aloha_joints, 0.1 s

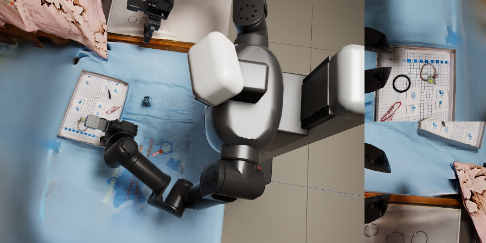R joints -71 -85 84 -107 -103 46 -18, 430 -410 186, 40 8 -91, 15 -99 -3, 39. L joints -26 16 -25 -101 80 63 70, 523 90 161, 58 -2 -81, -6 -100 -2, 23. Camera 137 279 1263, 4 -26 -96, -99 -16 0
[-0.448, 0.271, -0.440, -1.761, 1.399, 1.100, 1.224, 0.25, -1.242, -1.486, 1.464, -1.872, -1.792, 0.807, -0.318, 0.42]

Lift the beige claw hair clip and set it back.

[-0.329, 0.210, -0.431, -1.896, 1.509, 1.117, 1.429, 0.26, -1.224, -1.439, 1.477, -1.972, -1.756, 0.746, -0.350, 0.44]
